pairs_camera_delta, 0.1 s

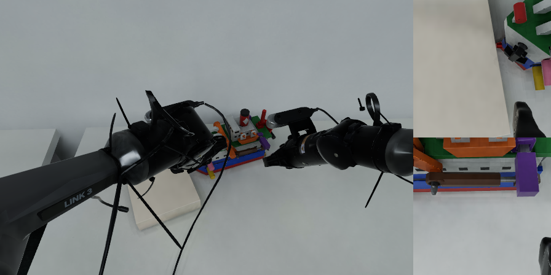R 178 45 602, -14 17 97, 95 -24 18, 0. L -35 43 539, -5 20 98, 97 -24 10, 26. Camera 585, -3 -68 -73

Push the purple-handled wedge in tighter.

R: position x=-14 y=-3 z=+16 rotation rx=-1.0 ry=-0.6 rz=-1.5 | L: position x=-33 y=+17 z=-20 rotation rx=+1.7 ry=+2.6 rz=+3.4 grip=+1
